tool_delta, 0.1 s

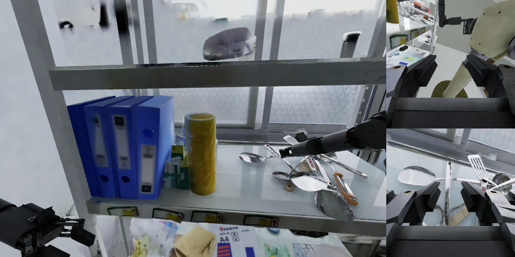R 370 307 588, 6 54 84, 98 -18 5, 39. L -263 366 263, 94 19 -27, -19 -36 -91, 54. Base. Camera 403, -1 32 95, 100 2 0

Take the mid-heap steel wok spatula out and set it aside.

R501502503499500500503 L500500500500500500501 B500500500
